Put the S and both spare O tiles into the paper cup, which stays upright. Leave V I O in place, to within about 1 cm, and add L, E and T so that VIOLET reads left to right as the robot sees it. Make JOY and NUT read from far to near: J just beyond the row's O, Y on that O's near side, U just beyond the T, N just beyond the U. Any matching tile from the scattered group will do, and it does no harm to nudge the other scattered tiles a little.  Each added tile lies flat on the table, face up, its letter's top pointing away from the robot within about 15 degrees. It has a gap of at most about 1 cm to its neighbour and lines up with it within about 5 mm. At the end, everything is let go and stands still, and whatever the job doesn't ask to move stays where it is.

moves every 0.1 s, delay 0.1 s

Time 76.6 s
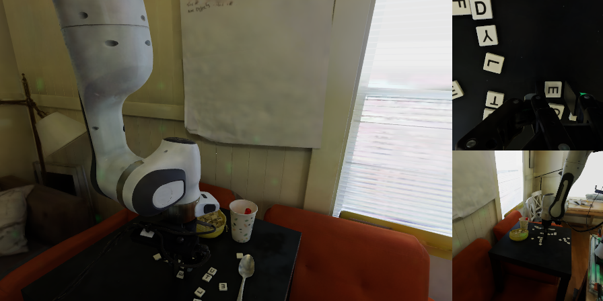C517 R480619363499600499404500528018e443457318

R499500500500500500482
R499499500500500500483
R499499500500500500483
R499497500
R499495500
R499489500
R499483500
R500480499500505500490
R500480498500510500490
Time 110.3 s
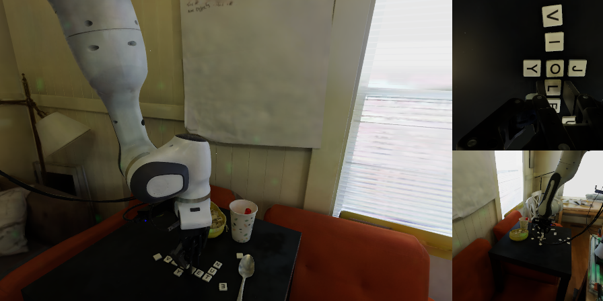C517 R486618367500600500548500588032e435459328

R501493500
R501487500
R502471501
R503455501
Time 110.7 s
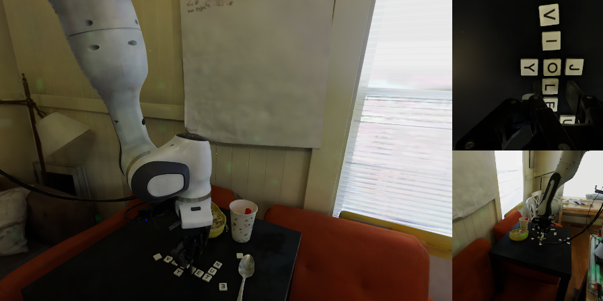C517 R486617368500600501548499588032e435458328

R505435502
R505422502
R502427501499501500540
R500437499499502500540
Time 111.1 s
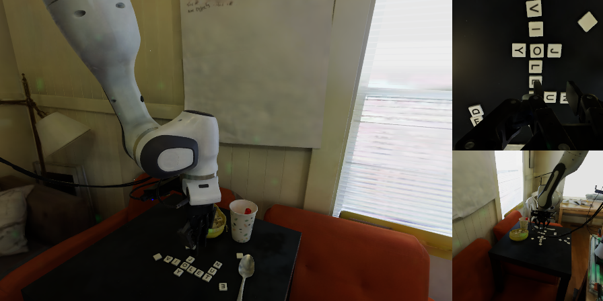C517 R490602370500600501546499589034e429452320

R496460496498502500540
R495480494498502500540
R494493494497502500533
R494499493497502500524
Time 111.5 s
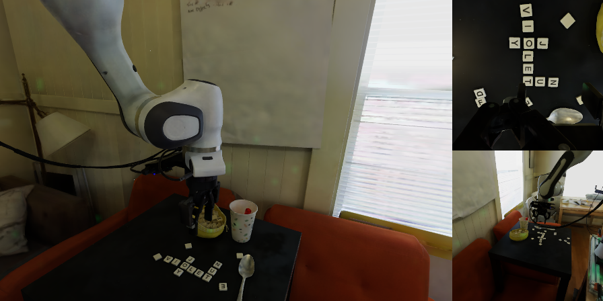C517 R491589371500600503546498589069e425447311

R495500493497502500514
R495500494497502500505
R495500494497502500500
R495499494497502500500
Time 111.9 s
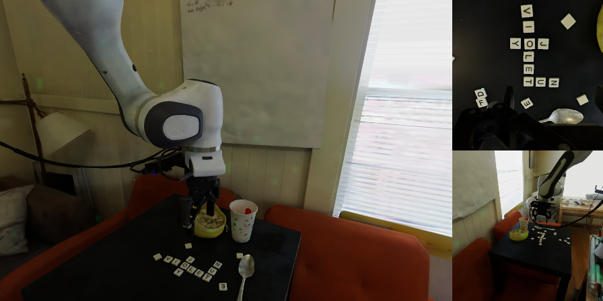C517 R491589371499600503546498589088e425447311

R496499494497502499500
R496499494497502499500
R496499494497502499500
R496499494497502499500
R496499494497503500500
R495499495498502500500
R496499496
